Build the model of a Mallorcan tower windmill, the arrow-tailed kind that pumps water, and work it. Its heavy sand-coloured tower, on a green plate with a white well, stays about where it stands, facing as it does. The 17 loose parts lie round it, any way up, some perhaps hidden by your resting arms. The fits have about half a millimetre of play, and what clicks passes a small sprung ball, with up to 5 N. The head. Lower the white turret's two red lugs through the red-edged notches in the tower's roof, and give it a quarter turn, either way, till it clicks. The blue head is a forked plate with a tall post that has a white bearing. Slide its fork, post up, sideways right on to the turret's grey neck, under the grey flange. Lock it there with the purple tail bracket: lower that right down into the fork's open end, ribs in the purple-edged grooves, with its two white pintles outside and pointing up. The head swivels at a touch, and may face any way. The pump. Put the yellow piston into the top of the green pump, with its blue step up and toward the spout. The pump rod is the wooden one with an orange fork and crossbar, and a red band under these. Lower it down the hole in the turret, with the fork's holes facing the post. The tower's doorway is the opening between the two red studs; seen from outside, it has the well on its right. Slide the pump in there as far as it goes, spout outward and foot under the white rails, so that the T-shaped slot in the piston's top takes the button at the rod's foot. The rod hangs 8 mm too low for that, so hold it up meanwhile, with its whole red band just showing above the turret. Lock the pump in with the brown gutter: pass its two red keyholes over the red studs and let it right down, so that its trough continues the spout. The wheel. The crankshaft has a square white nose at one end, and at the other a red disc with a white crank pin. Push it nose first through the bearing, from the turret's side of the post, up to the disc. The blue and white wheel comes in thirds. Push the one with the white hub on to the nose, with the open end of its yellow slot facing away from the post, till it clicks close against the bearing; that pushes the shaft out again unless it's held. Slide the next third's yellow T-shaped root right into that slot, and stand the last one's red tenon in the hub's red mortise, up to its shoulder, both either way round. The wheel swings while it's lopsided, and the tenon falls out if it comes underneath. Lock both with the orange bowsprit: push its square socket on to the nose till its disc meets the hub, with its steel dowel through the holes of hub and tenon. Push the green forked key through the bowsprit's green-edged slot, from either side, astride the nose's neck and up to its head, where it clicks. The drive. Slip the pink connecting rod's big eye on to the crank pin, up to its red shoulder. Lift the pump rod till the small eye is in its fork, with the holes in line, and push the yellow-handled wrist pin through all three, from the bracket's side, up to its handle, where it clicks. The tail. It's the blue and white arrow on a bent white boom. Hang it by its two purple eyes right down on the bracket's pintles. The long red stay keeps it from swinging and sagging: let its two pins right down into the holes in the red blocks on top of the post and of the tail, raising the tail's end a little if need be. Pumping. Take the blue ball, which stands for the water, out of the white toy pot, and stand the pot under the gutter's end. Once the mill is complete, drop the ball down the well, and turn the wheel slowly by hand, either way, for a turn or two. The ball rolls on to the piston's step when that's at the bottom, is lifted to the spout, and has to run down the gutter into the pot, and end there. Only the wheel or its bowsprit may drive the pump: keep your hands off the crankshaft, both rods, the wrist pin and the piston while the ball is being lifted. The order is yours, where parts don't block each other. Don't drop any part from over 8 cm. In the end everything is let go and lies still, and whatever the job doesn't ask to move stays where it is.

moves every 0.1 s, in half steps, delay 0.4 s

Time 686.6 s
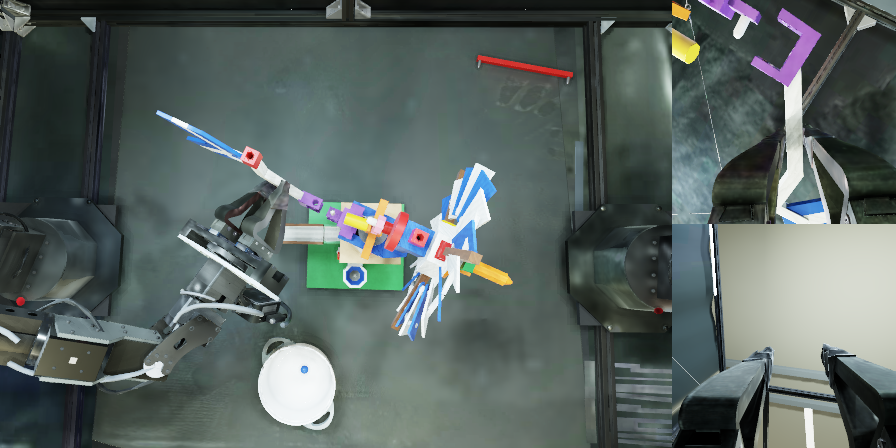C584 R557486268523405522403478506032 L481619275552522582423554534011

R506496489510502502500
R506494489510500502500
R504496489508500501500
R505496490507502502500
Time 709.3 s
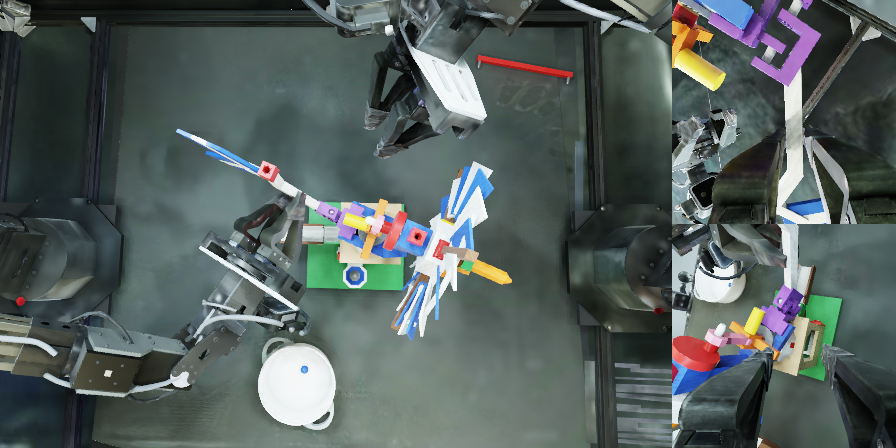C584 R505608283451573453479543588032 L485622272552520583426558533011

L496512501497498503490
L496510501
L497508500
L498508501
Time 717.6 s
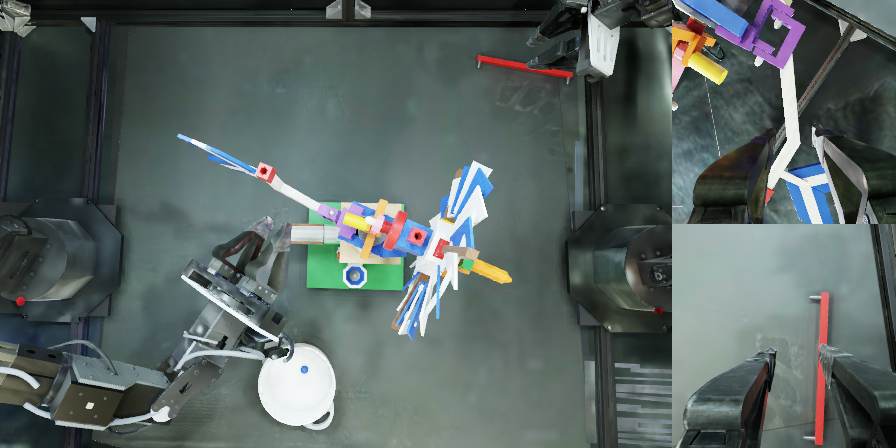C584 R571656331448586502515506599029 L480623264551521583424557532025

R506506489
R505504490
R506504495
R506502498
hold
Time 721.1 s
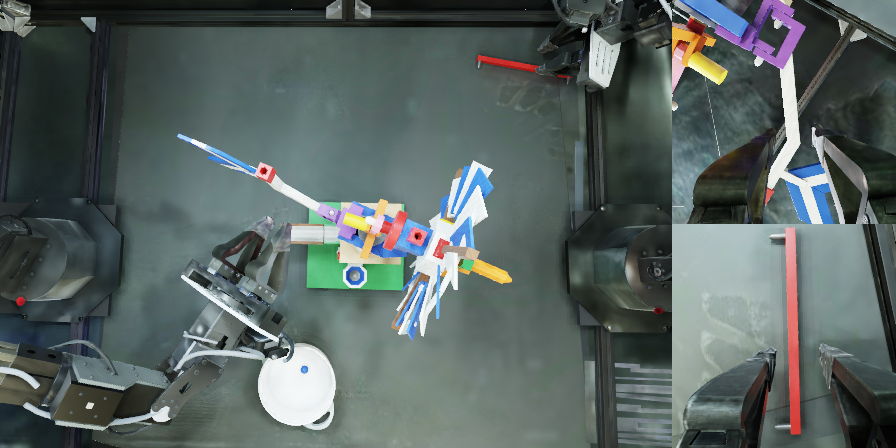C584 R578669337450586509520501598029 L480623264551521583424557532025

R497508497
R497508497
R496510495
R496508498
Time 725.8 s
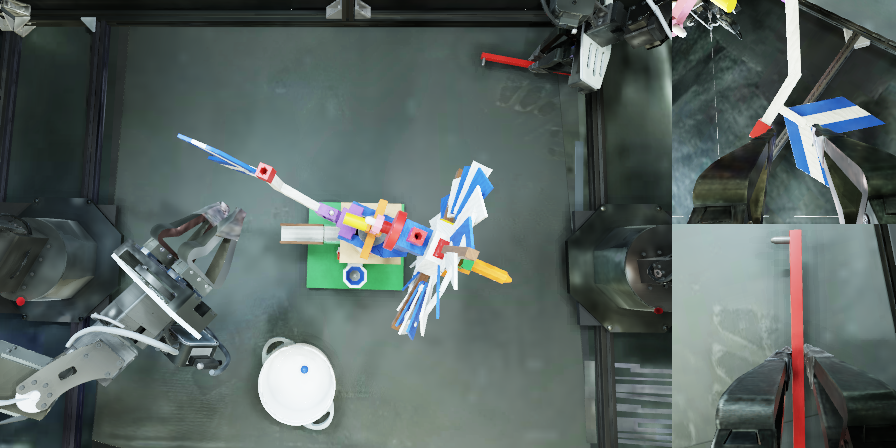C584 R576668335450586507519504598007 L469607266563534570429562534025

R473474518513494499494 L484482509491506505500
R472472519514494501493 L482480507490506504500
R470472521514494501494 L484478506489506502500
R470472521514496501493 L486476505490508501500
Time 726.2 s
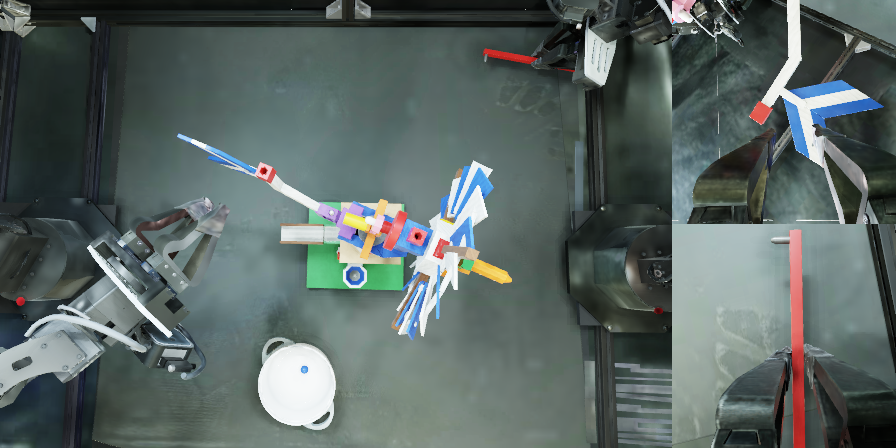C584 R575666336450587507519503598007 L466604266565537567430562534025

R473472521514496501493 L490476504490508501500
R472472519514494501493 L491480505489508502500
R470468521515494502493 L492484507487508503500
R466466519515494502493 L492482507487508503500
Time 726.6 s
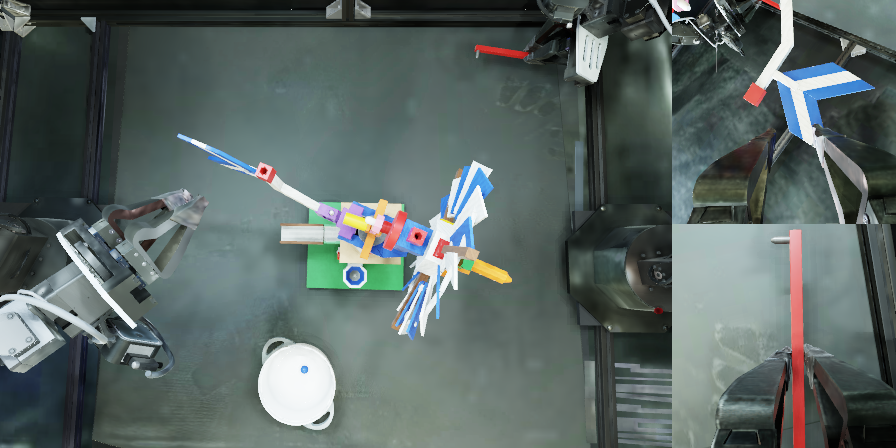C584 R571664337450586510516498599007 L462601267567542562430562534025

R465466520518494503493 L494484505488508505500
R465466520518494503493 L491484505487508506500
R475470519515494502493 L497486503489506502500
R475470519513494502493 L500492503489506502500
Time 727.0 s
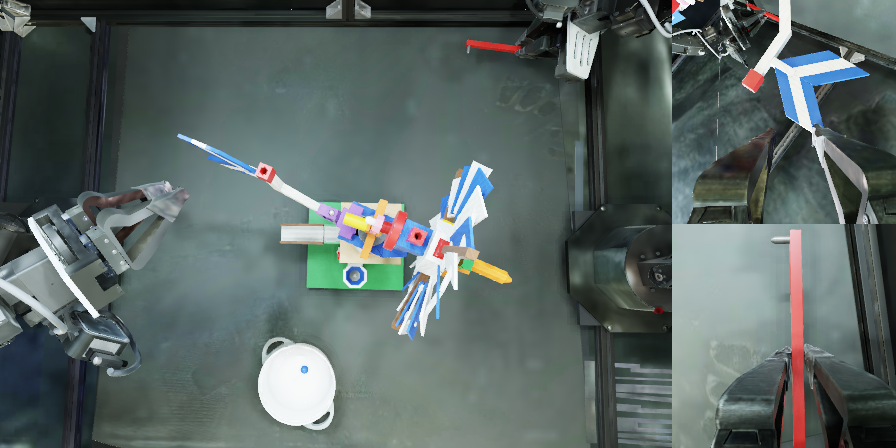C584 R567662339450586513513493599008 L459598269569547555430563534025

R472468519515494502493 L503494503488508505500
R466466519517494504493 L502496506487508506500
R463462519518492503493 L502494506486508505500
R466464519517494504493 L504494502484508503500
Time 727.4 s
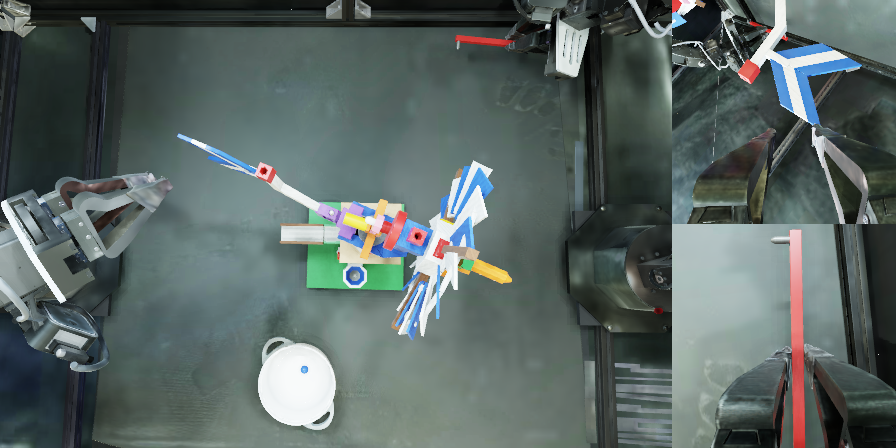C584 R562660340449584516509486599008 L456596270570552548430563534025

R466464519517494504493 L507494502486508502500
R468464518517494504493 L508494503486508502500
R466460519517494504493 L510492505484508500500
R463460516517492504493 L512492505484508500500
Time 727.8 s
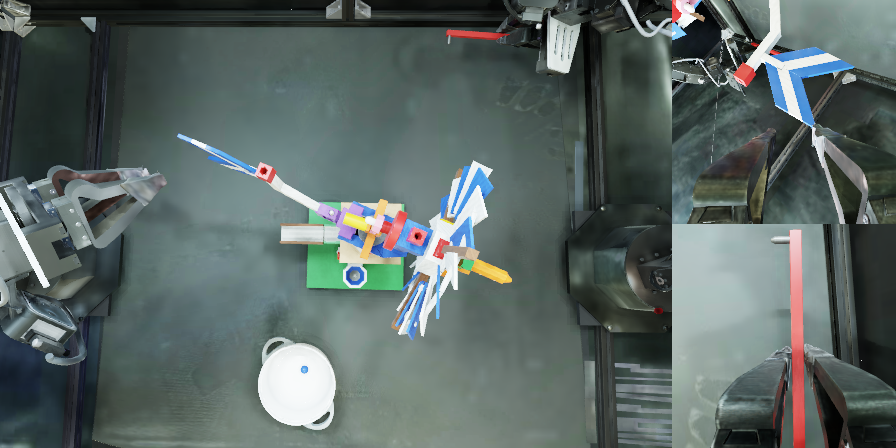C584 R557657342448583520505480598008 L454595271570558541429562533025

R468462518517494504493 L512492505486506499500
R469462516517494504493 L514490504487506498500
R468460515517494504493 L515492505487506498500
R465458515517494504493 L518490508487506498500
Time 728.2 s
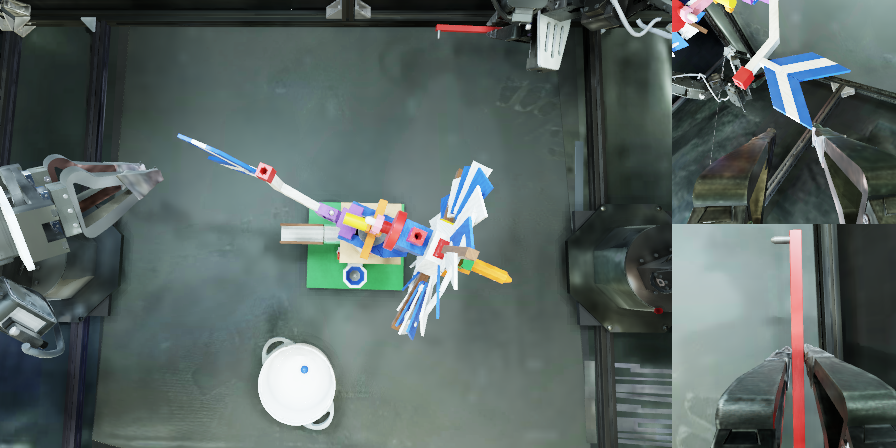C584 R552655343446581523502474596008 L454595272571562533430563533025

R465456515518494506493 L516492510486506496500
R466458513515494505493 L518492508487506498500
R466458513515496505493 L518490508487506498500
R466458513515496505493 L521490509486506496500
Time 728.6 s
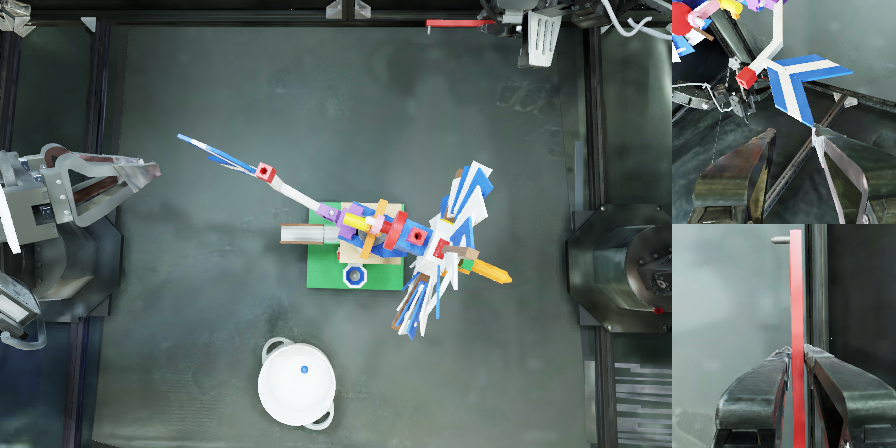C584 R548652344445579526499468595008 L454594273572564526431565533025

R464456510518494506493 L520490511486506496500
R464454510518494506493 L520488511485506495500
R464454513517494507493 L519486513485508495500
R472458511514496507493 L518490508489504496500
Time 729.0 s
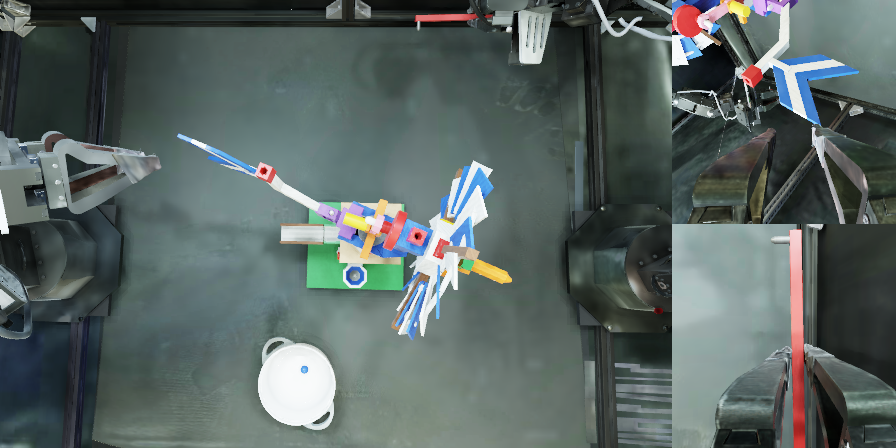C584 R543649345443577529496462593008 L455593274574564519433567533025

R474458510514496507493 L518488511490504495500
R469456511515496505493 L519484507491508492500
R464452507517496507493 L519480515489506491500
R463454506517496507493 L519480515488506492500
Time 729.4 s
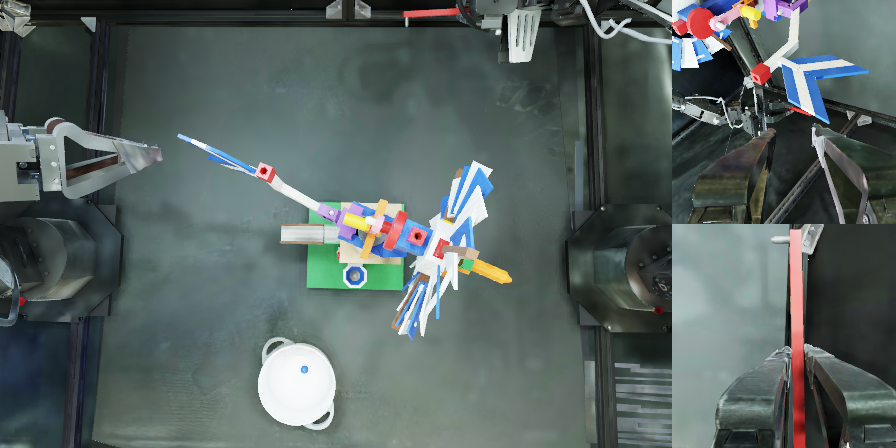C584 R539646345441574532493457590008 L456591276576564513436570531025

R464452505517494507493 L520480514488506492500
R464450507517496507493 L519480515489506491500
R473454508514496507493 L517484514491506492500
R471454507514496507493 L515488511492502494500
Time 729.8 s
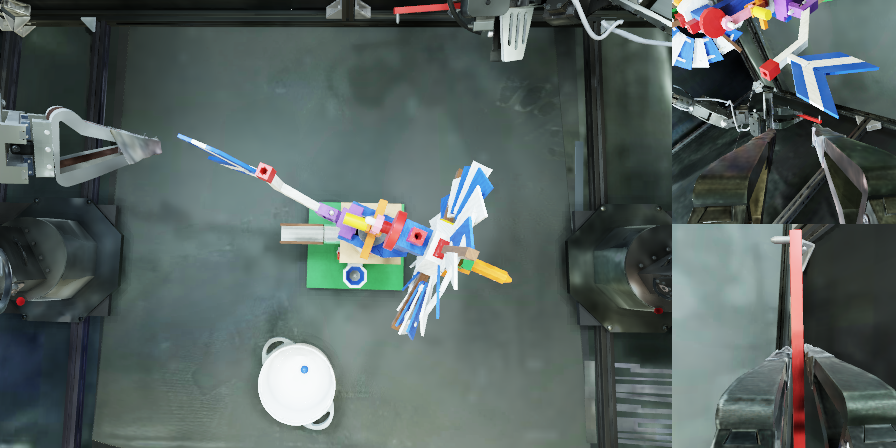C584 R535644345439572534492452588008 L457589277578562508439572533025

R470452505514496507493 L514492507493500495500
R466448503515496508493 L512494505
R464448502517496507493 L511496506
R464448502515496508493 L511496509
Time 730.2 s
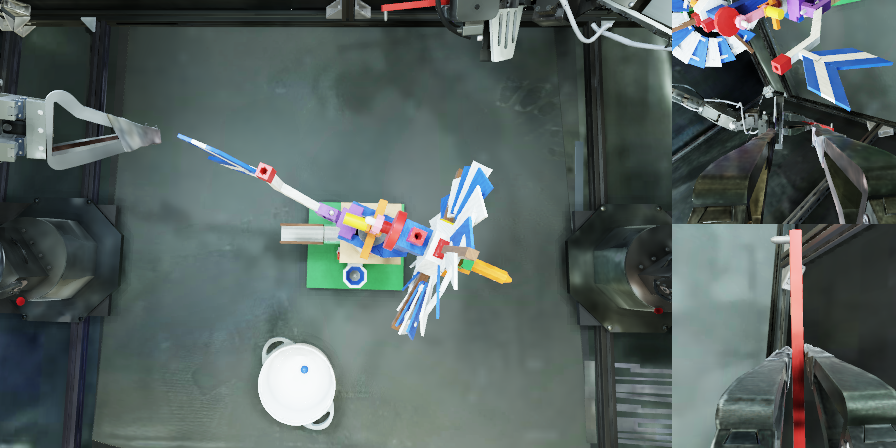C584 R530641345437569536490447584008 L458587278580560502443576533025

R464448502515496508493 L509496508
R467448502515496508493 L505498503
R469448501515496508493
R469446501515496508493
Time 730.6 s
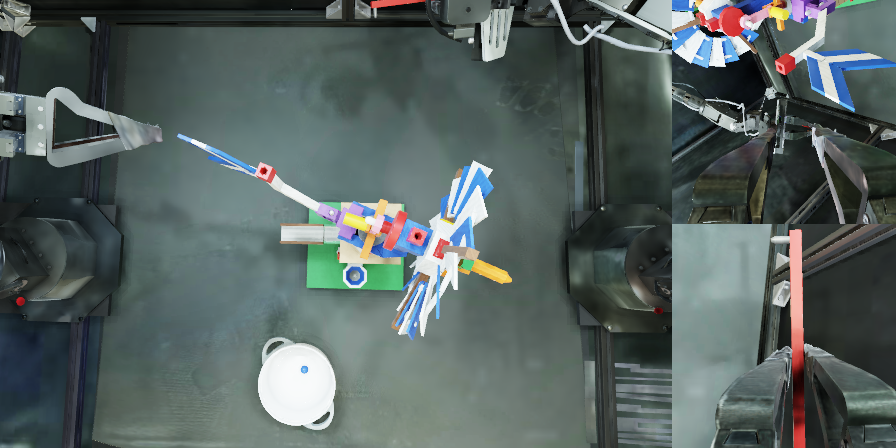C584 R526638344435566538489443581008 L458586278581559501444576532025

R467446499515496508493
R466444498515496508493
R466442498516496510493
R469444498516496510493
